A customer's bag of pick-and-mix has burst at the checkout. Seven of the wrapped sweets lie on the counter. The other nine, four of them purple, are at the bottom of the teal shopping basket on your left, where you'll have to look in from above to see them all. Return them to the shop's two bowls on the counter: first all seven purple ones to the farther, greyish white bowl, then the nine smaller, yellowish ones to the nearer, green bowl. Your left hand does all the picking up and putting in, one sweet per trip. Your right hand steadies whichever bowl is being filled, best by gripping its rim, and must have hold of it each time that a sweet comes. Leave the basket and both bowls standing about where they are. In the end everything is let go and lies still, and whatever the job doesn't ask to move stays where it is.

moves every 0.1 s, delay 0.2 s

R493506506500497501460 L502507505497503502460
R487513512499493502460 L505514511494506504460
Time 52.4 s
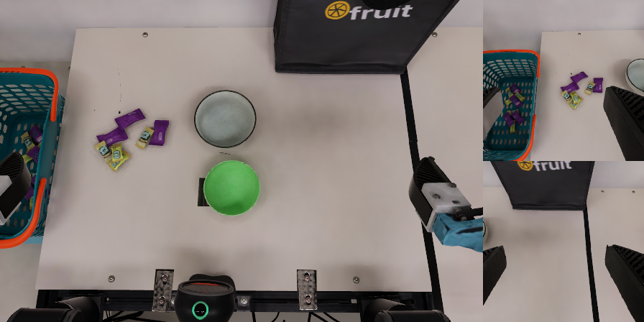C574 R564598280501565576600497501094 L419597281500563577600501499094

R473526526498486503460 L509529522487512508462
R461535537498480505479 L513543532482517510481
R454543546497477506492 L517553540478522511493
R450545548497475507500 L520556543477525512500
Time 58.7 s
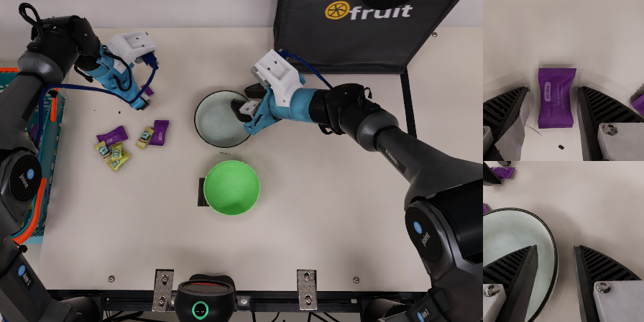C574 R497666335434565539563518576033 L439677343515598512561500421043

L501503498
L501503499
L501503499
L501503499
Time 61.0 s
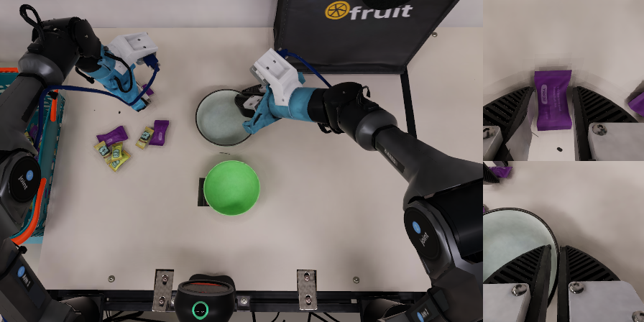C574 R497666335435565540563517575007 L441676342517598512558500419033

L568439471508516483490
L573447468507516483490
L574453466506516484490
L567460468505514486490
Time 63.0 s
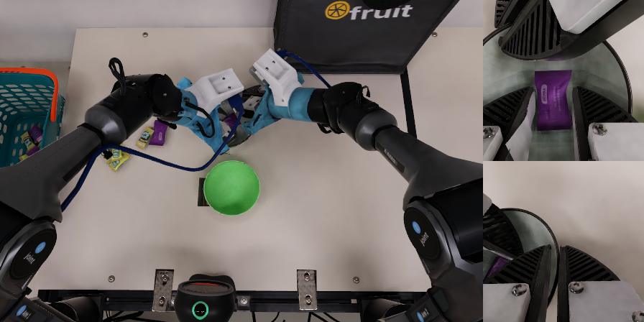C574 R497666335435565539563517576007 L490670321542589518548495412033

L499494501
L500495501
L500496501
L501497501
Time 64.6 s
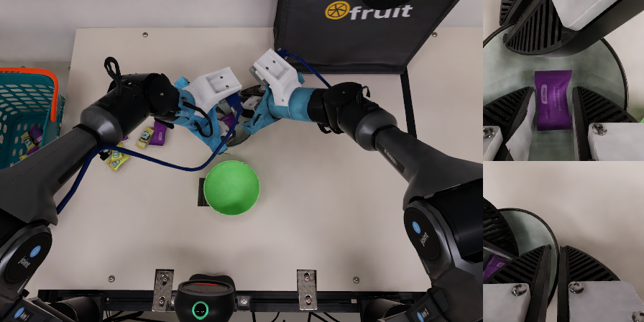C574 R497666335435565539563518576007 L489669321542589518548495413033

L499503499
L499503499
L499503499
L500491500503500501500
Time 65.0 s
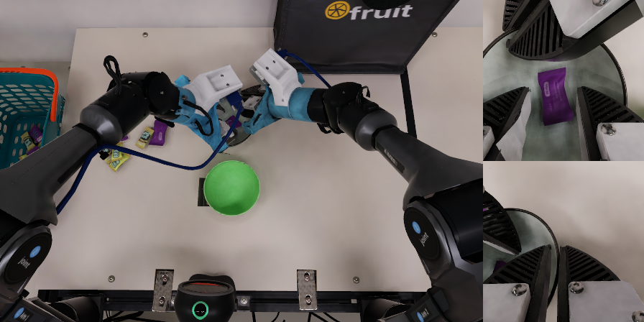C574 R497666335435565539563518576007 L490668321543588519548495413041

L500479502506501502500
L493463502505499504500
L489451499503497506500
L471458496498490509500
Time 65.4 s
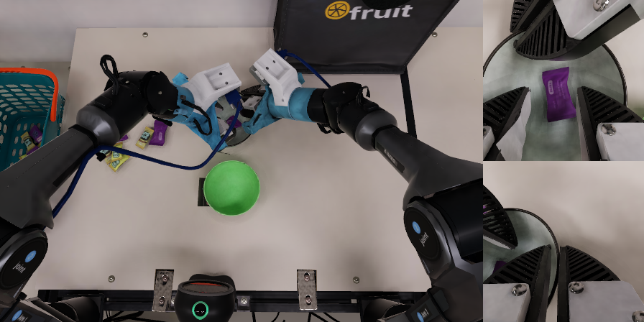C574 R497666335435565539563518576007 L488665322541589521549498413041

L454472494495483511500
L436496494489475514500
L425512497485469516500
L432524500485470514500
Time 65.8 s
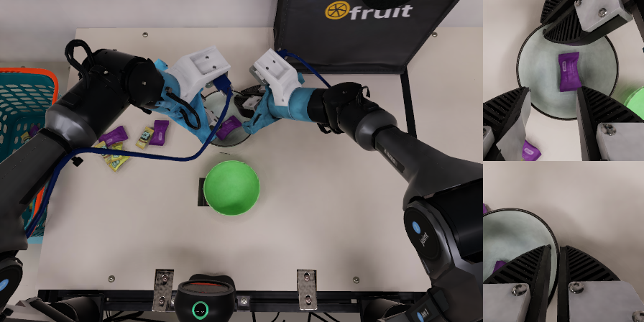C574 R497666335435565539563518576007 L479653321529593523559501419041

L445530503487473512500
L463529504490480509500
L476525503493486506500
L488514502496492503500
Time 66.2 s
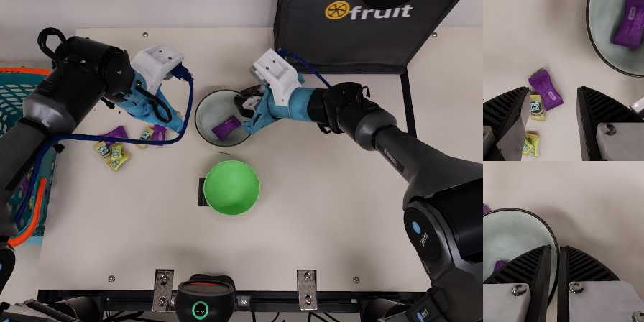C574 R497666335435565539563518576007 L457659321508599514582501443041

L495506502499497502500
L498503501
L499503501
L500503501
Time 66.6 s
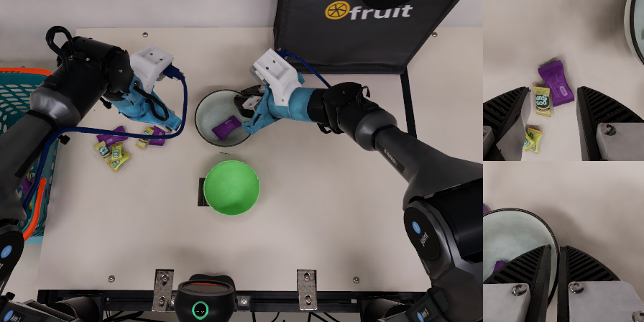C574 R497666335435565539563518576007 L453663321504599511587502451041

L500502501
L500502501
hold
hold
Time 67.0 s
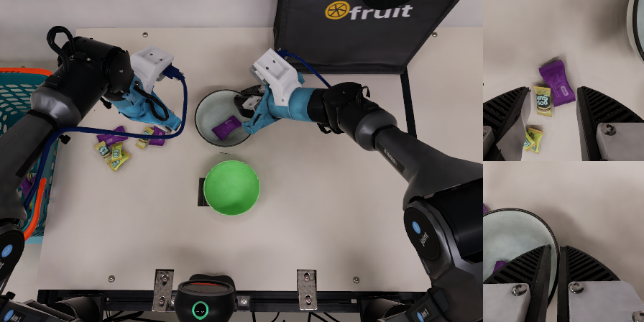C574 R497666335435565539563518576007 L453664321503599510587502451041

hold
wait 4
L501508501497493500500
L501517502495486500500
L500525501493485500500
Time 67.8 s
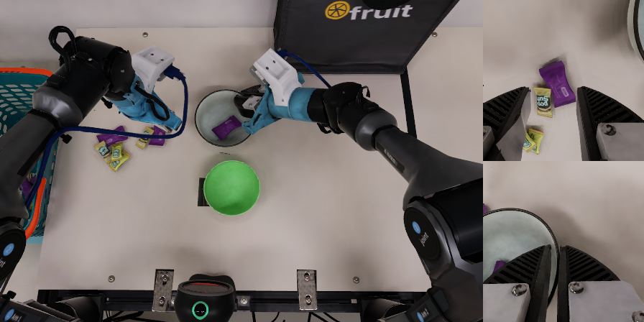C574 R497666335435565539563517576007 L453664321503599510587502451041

L500530500493486501500
L499527500494492501500
L499523500495495501500
L499516502497498501500
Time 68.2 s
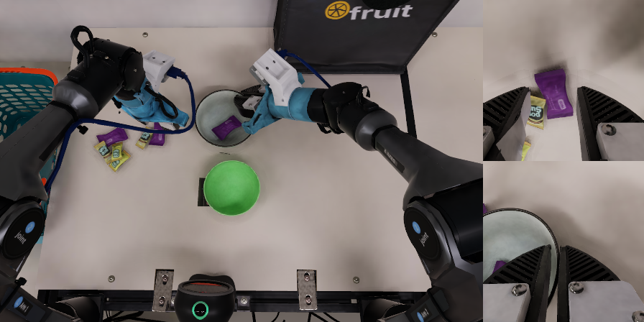C574 R497666335435565539563517576007 L453672321501600503593501464041

L499512503
L499507502
L499504502
L499504502
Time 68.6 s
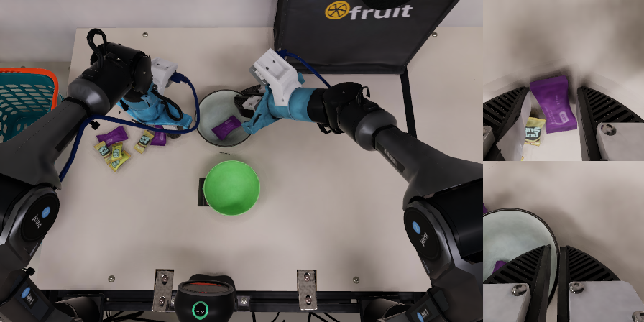C574 R497666335435565539563517576007 L453677321499600499594501466041

L499503502
L499504502
L499504502
L499503502
L499503502
L499503502501499499460
L499503502501499499460
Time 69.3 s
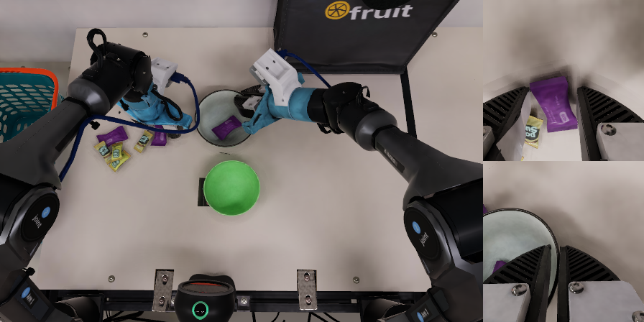C574 R497666335435565539563517576007 L453677321499600499594501466041

L499503500500500500468
L499503498499500500468
L499503498499500500468
L499503498
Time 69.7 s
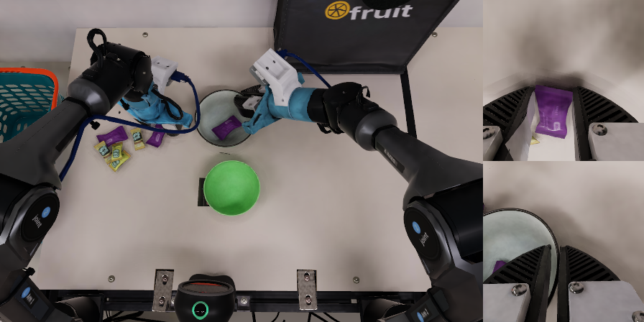C574 R497666335435565539563517576007 L453677322500600501594501466033

L499503498
L499503498
L499503498
L499503498
L499503498
L499502499
L499502499
L500491498501504498490
L502480498503507495490
L512458499507515490490
L522436502511522486490
L540427504514527483490
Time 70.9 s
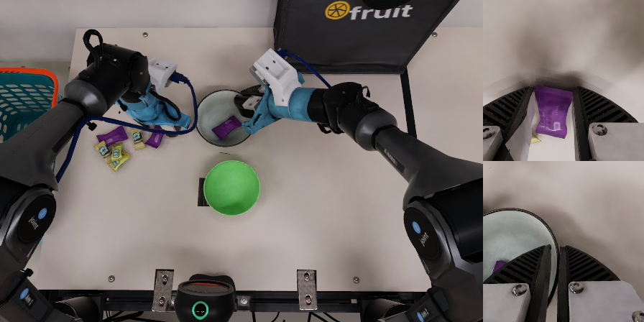C574 R497666335435565539563517576007 L453676321502600501593498463033

L554428504515529482490
L566444503514529483490
L573457502514528484490
L565475501514524487490
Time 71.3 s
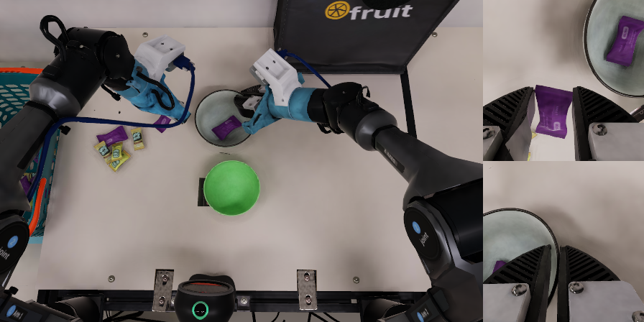C574 R497666335435565539563517576007 L465658324521597512579490439033

L557488502514521489490
L537510501515516495490
L521528499516511500490
L509534501520505505490
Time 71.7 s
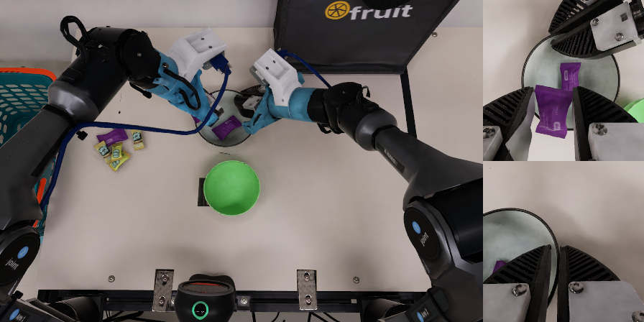C574 R497666335435565539563517576007 L484653325538591518560491420033

L504527507525501508490
L503510510524500506490
L500501510520500505490
L496496508512500502490
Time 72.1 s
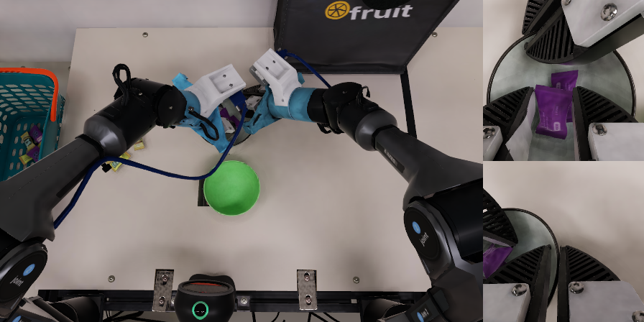C574 R497666335435565539563517576007 L489666324535588533554510417033

L495495506507500501490
L494495504503500501490
L494495502
L494495501
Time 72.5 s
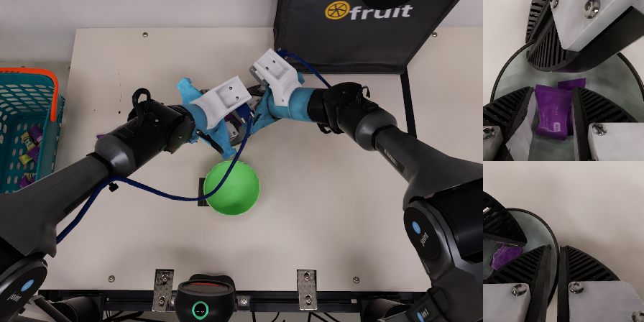C574 R497666335435565539563517576007 L490667326533583544554522419033

L494496501
L495496501
L496497501
L496498500
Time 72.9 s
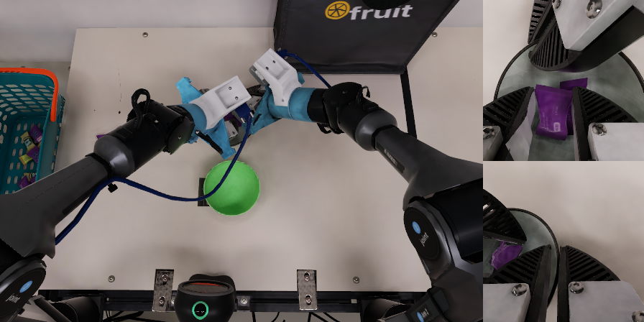C574 R497666335435565539563517576007 L489667326533583545554523419033

L497499500
L498499501
L498500500
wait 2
L499500500500500501514
L499500500500500501509
L499500500500500500506
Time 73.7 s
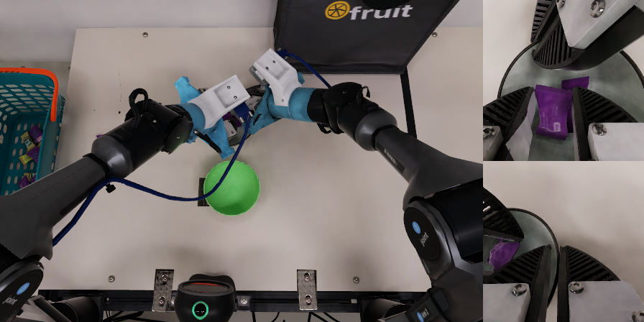C574 R497666335435565539563517576007 L489666326532583545554523419033

L504499500
L504500500
L504500500
L503493498494501498500
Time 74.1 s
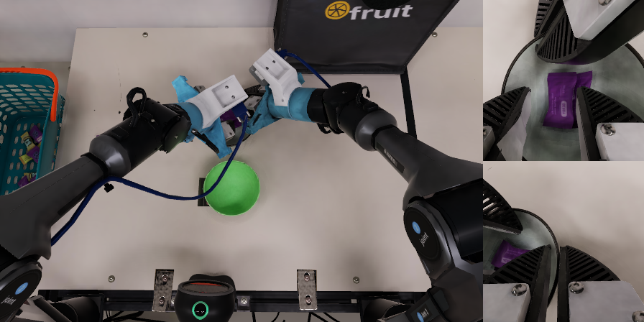C574 R497666335435565539563517576007 L487666326531584545553524419041

L502486496488501497500
L499471490484500497500
L498459486483499496500
L483463484484494498500
L469468485487490501500
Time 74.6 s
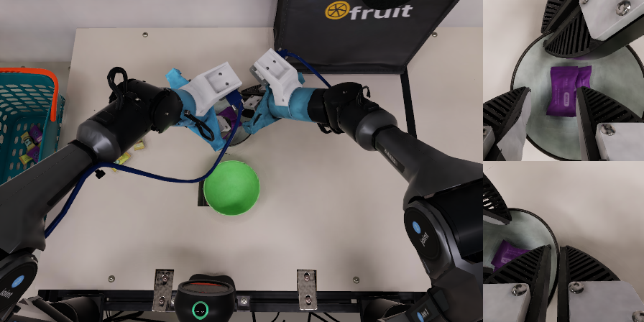C574 R497666335435565539563518576007 L485662325532588534555512418041

L450484488488484504500
L435496491488481506500
L427508494488479508500
L424516493487479510500
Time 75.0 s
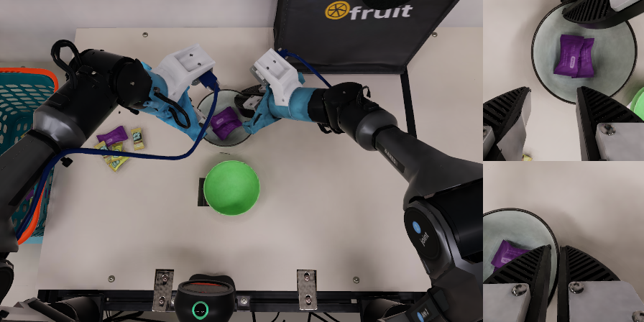C574 R497666335435565539563518576007 L472653321526594524566500425041

L427520493488480510500
L431520493489481510500
L442519495490484509500
L452518495491486507500
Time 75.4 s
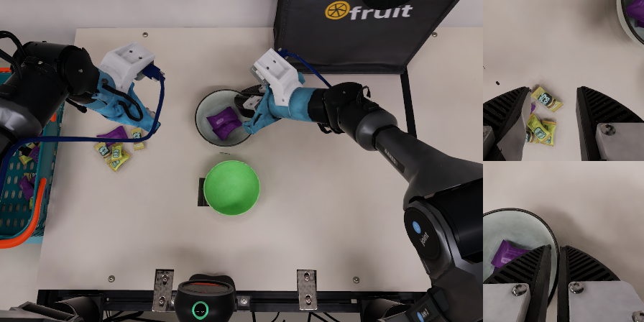C574 R497666335435565539563518576007 L445658320511598516583499444041

L467515496493490505500
L478511497495494504500
L490507498496497502500
L498505499
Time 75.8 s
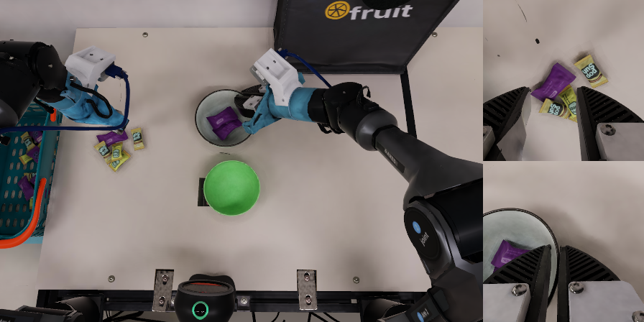C574 R497666335435565539563518576007 L428662319502600509591502459041

L503503500
L504501501
L505501502
L505500502
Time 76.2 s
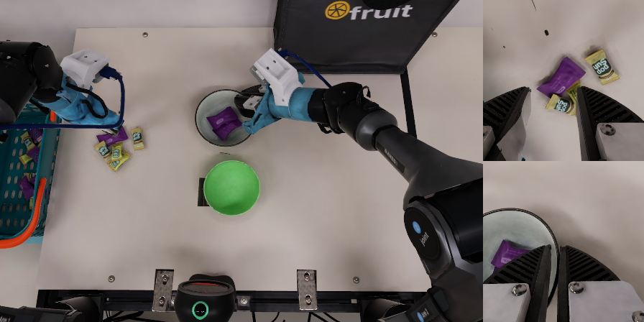C574 R497666335435565539563518576007 L426664318500600506592502462041

L504500502
L504500502
L503500501
hold
hold
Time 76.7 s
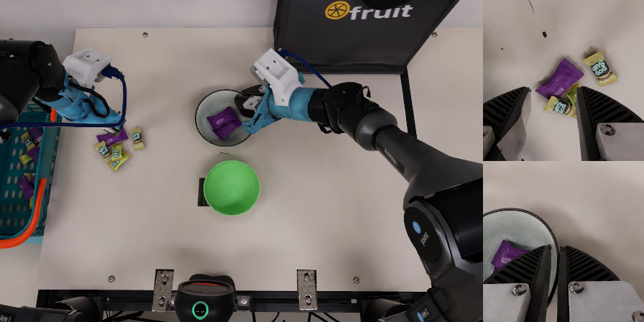C574 R497666335435565539563518576007 L427664318500600506592502461041

hold
hold
L499502500500489500531
L499505500500477499531
L499510500499463498518
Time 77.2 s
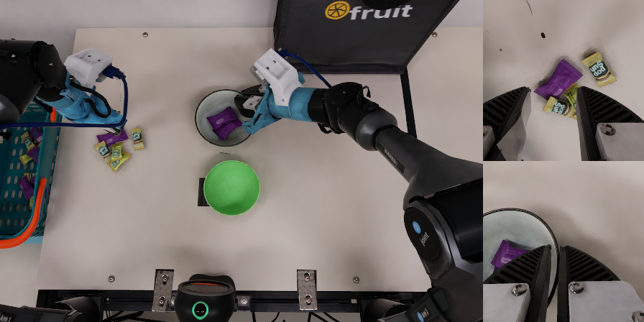C574 R497666335435565539563518576007 L427664318500600506593502462047

L499515499498454497500
L499521499498452497500
L498525499498453498500
L498528499497468499500
